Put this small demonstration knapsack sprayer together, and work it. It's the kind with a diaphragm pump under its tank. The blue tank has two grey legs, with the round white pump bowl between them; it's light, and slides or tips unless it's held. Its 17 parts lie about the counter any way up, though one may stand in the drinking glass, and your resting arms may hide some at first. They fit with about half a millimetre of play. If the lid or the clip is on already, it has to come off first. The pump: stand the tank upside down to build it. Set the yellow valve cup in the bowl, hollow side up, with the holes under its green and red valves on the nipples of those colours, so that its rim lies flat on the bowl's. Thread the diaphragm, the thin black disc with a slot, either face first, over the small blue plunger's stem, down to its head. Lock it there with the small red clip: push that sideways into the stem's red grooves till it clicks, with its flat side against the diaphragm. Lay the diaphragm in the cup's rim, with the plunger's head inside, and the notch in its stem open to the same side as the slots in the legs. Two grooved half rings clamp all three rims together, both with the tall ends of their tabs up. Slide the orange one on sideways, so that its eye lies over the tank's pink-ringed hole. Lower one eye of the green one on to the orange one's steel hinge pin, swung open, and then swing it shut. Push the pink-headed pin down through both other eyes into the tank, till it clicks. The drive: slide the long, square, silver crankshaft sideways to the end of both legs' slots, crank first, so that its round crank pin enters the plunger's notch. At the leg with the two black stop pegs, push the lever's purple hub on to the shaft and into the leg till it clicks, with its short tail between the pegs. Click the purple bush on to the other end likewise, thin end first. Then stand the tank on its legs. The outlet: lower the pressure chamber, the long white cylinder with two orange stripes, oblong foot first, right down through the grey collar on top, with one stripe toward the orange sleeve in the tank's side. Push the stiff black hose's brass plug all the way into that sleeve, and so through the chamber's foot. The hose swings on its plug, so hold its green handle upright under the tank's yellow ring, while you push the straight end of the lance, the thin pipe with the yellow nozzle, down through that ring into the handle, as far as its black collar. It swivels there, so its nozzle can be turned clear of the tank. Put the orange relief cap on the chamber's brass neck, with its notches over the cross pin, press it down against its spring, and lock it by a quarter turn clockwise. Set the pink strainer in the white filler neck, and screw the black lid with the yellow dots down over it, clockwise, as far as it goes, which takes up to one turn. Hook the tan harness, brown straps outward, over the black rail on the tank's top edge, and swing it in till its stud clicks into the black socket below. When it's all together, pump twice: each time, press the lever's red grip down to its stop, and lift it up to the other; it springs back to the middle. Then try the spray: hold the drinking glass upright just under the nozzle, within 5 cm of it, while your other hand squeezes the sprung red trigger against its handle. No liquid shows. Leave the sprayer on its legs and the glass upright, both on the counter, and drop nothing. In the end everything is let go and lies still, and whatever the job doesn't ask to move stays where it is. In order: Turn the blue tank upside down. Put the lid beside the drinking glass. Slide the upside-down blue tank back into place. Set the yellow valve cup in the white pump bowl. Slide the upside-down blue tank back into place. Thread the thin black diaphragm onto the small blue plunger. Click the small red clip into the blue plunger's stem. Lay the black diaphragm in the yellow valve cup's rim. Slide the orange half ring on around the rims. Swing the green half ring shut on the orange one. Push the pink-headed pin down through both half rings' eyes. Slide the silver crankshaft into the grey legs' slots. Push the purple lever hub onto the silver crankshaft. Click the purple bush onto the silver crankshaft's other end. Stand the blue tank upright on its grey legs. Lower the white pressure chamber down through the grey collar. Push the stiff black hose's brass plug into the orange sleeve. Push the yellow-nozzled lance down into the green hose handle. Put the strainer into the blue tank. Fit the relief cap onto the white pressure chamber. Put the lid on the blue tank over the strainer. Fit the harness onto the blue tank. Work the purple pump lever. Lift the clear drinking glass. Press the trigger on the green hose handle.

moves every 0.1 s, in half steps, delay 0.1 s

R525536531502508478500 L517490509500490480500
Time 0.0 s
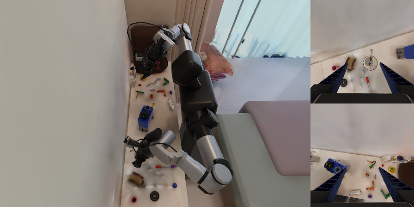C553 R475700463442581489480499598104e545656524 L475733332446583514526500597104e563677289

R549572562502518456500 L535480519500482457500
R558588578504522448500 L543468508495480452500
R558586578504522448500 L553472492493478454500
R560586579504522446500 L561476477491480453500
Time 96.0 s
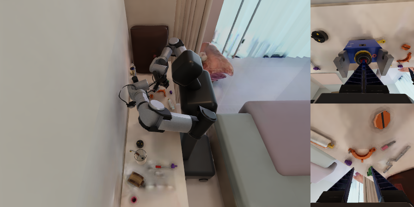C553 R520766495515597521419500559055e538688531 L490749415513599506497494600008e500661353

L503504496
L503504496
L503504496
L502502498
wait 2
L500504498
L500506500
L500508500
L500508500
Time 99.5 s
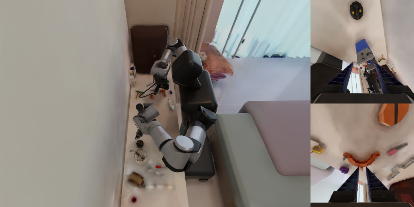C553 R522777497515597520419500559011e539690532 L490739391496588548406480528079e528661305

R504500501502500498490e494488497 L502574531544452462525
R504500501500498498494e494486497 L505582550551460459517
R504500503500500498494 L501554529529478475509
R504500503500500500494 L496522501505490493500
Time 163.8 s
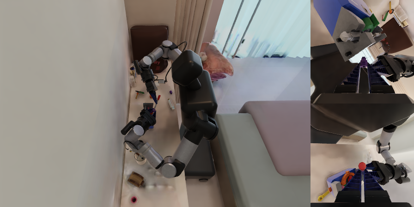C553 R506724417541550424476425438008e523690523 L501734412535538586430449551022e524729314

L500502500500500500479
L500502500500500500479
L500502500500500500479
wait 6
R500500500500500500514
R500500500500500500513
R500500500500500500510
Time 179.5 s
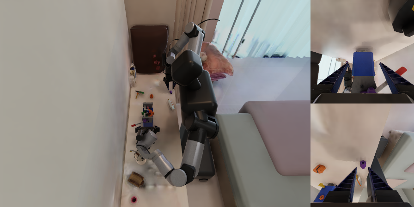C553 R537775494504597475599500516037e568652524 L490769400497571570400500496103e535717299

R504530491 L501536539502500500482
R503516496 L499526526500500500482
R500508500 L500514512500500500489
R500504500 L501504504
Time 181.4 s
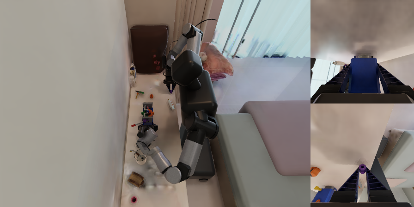C553 R537773492505597474599499515021e566653525 L489774406497571571400500496076e533723303

R430436440
R413440422500502502490
R408440419500504502490
R406442419499502504490e436546526
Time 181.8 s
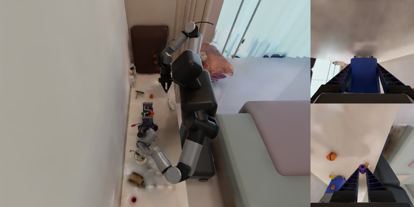C553 R522760477505596474600498510021e562656526 L489774406497571571400500496076e533723303

R401442422501502504490e421574532
R403442420501504504490
R400438418499504504490
R400436418497504504490
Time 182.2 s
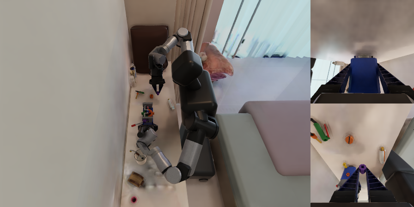C553 R503749461503597475600498506021e543673529 L489774406497571571400500496076e533723303

R400436416497504504490
R415454425499504504490e383554439
R427472433500504502490e406534437
R459524460
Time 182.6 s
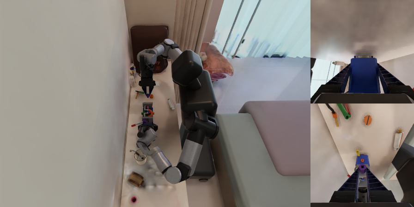C553 R485740446501597474600500502021e522689523 L489774406497571571400500496076e533723303

R485566481
R503552494
R507516497
hold
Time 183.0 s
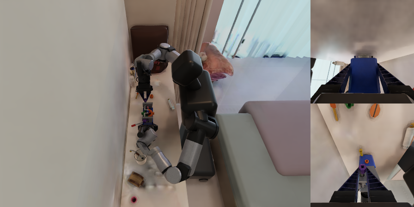C553 R484748443501597474600500502021e517693519 L489774406497571571400500496076e533723303

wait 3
R496500499501500494490
R494502501500498490490
R494502501500498492490
hold
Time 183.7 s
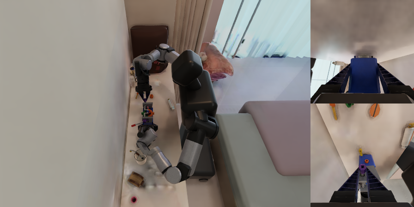C553 R483749443505596474600495503021e516694518 L489774406497571571400500496076e533723303

R501500496
R502500492
R502502492
R502502492
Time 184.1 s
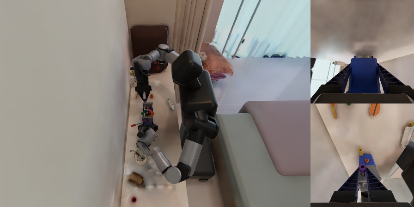C553 R483748442506596474600495503021e515694517 L489774406497571571400500496076e533723303

R502500492
R500500490
R501500494
hold
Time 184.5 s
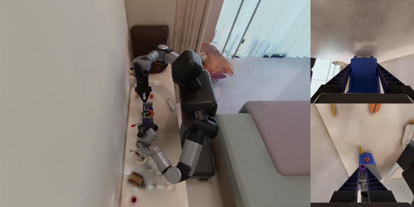C553 R483748440506596474600495503021e514694516 L489774406497571571400500496076e533723303

hold
hold
R501500494
R502500488
R502500490
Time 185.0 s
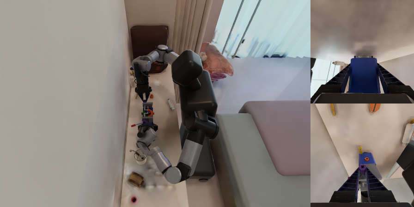C553 R483748439506596474600495503021e513694515 L489774406497571571400500496076e533723303

hold
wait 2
R500500498
R501500494
R502500492
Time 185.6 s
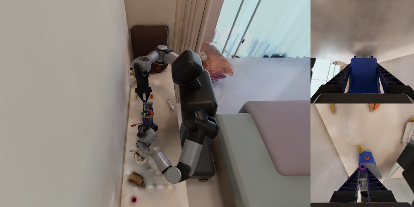C553 R483748438506596474600495503021e512695514 L489774406497571571400500496076e533723303

R502502492
R501500496
hold
hold
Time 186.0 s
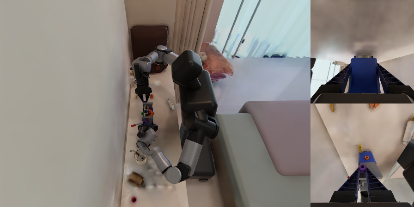C553 R483748438506596474600495503021e512695514 L489774406497571571400500496076e533723303

hold
R499500494
R500500488
R501500486
R500500488
R500500490
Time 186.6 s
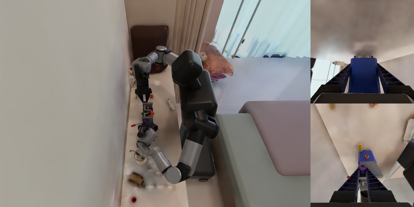C553 R483748436506597474600495503021e511695513 L489774406497571571400500496076e533723303

R500500488
R500500488
R500500490
R500502490
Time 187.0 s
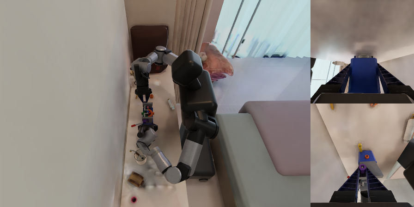C553 R483748436506597475600495503021e510695512 L489775406497571571400501496076e533723303

R500502490
R500500490
R502500490
R502502490
R502502490
R500500490
R500500490
R502502490
R502502490
R502500490
R502500492498500500505
R501502494
R501502496498500500514
R500500498498500500509
R502502502500500500505
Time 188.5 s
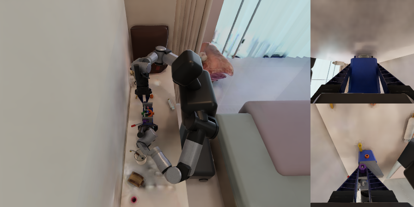C553 R483748435506597474600495503031e510695512 L489775406497571571400501496076e533723303

hold
R497476507
R495450513
R497430506484504499513
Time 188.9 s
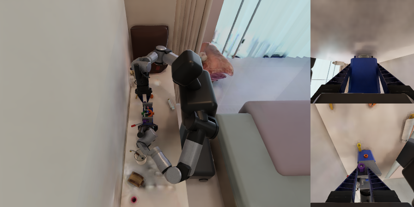C553 R484744437506597475600494503031e512693514 L489775406497571571400501496076e533722303

R505424497469506494513
R509430487454512493528 L500474498500502502490
R514436480446514494521 L500448498499504504490
R525456485440512503532 L499436496501524527490
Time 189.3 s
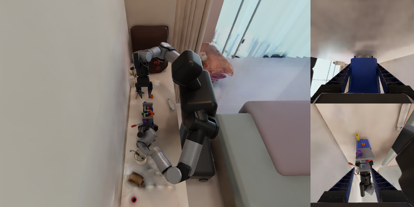C553 R486729433508584446599490500062e522693522 L490772404498572570400501496076e533721302

R529472487439512511522 L499440494503542547490
R534498490440508513532 L503454486502556562490
R536514491442504515522 L501458484502566572490
R523514498466504506512 L500460490504566576490
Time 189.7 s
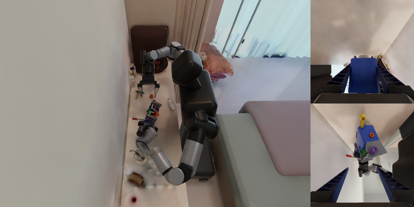C553 R493726430498552415600501499102e541699532 L490763401496570571416459535076e534717299

R507506503490504498500 L496458497508562575490
L499454506510560575490
Re500490502 L496452511512556576490
Re498490502 L499446518514556578490e515526505
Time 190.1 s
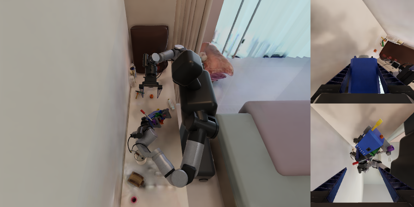C553 R494726430497548412600500497103e548704533 L489756401492563578473424559076e537718298

L501442518515554578490e513530509
L504434519517554579490
L507428518517552579490
L508424520519550579490
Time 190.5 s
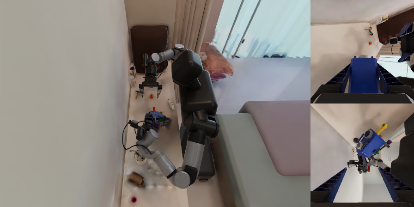C553 R494726430497548412600500497103e548704533 L490745404493549587543423547076e539723300

L510422520519548581490
L510424531519546583490
L511424539520544587490
L511424551521542590490
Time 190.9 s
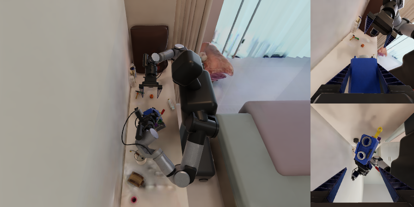C553 R494726430497548412600500497103e548704533 L492731409499535594591463515076e537729305

L509428557521538590490
L505454536514522552490
L504478513506506513490
L502490502
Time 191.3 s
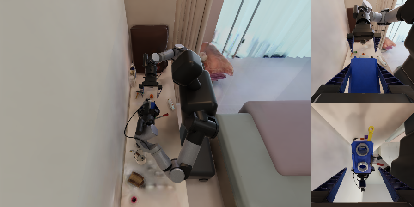C553 R494726430497548412600500497103e548704533 L493723416503527596600499497076e533734311

L502490502
L502490502
L502490502
L502490502
L502490502
L502490502
L500492500
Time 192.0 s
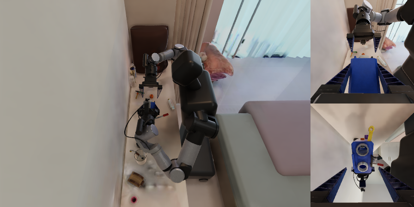C553 R494726430497548412600500497103e548704533 L493723416503527596600499498076e533734311

L500494500
hold
hold
hold
R500516480502500498488
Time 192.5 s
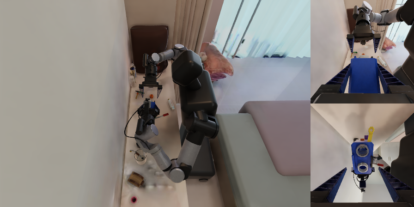C553 R494726430497548412600500497103e547704533 L493722416503526596600499497076e533733311

R501530462502498498488
R505526454500498498492
R502522458
R502520460
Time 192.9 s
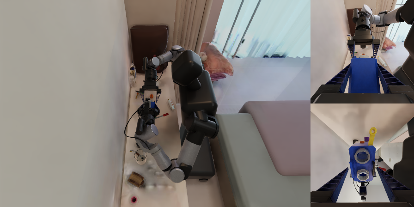C553 R493732423497550413600499496091e543707531 L493722416503526596600499497076e533733311

R500520459
R500518457
R502518458
R503512472
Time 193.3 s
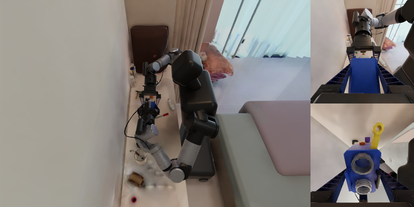C553 R493737415497550413600499496091e538710528 L493722416503526596600499497076e533733311

R503506484
R499502494
hold
R498498498500500500460
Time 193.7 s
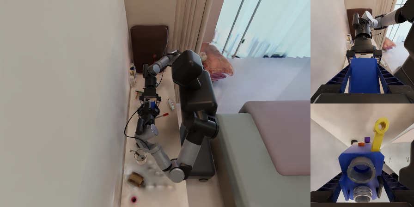C553 R493738413498550413600499497091e537711527 L493722416503526596600499497076e533733311

R498498498500500500460
R500498500500500500460
R500498500500500500460
R500498498500500500460
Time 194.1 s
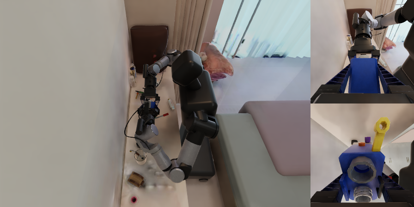C553 R493738413498550413600499497076e536711527 L493722416503526596600500497076e533733311

R500498498500500500460
hold
hold
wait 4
L500500500500500500528
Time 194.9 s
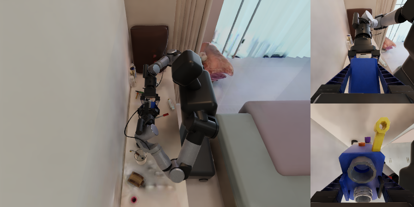C553 R493738413498550413600499497076e536711527 L493722416503526596600500497076e533733311

L500500500500500500528
L500502500500502500524
L502504500500502500506
L500504500
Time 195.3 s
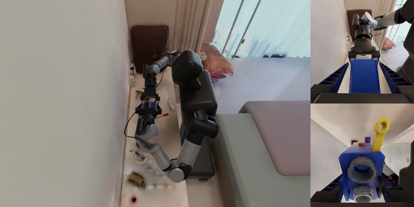C553 R493738413498550414600499497076e536711527 L493721417503525597600500497103e533733311

L500506498
L500506498
L499496465
L499488431
L492486415
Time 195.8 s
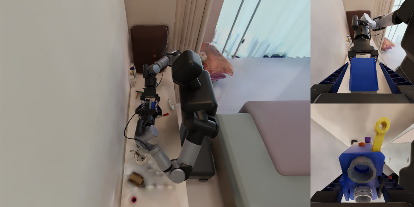C553 R493738413498550413600499497076e536710527 L494719410504525597600501496103e535732308

L492486415
R498510498522514492490 L492454427
R497520495546528482490 L493422442
R501518494556528482490 L493406450
